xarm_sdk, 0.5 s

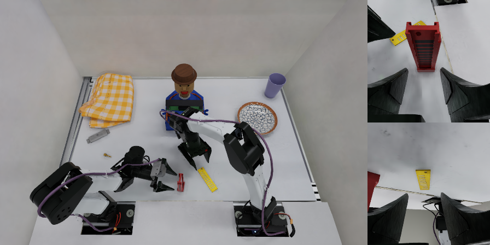R 199 -69 58, -24 -14 -96, 54 -84 -1, 59. L 119 46 60, -14 -96 -26, -99 14 1, 61. Camera -139 -17 935, 53 2 -85, 1 -100 -2
right.set_servo_cartesian([199.3, -68.7, 57.9, -179.4, 16.3, 32.6])
right.set_gripper_position(522)
left.set_servo_cartesian([119.4, 45.8, 59.9, 177.2, -75.1, -95.4])
left.set_gripper_position(538)

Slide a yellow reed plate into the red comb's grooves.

right.set_servo_cartesian([196.3, -68.2, 34.0, -179.3, 15.0, 32.2])
right.set_gripper_position(514)
left.set_servo_cartesian([114.7, 38.4, 52.2, 181.4, -74.8, -99.1])
left.set_gripper_position(528)
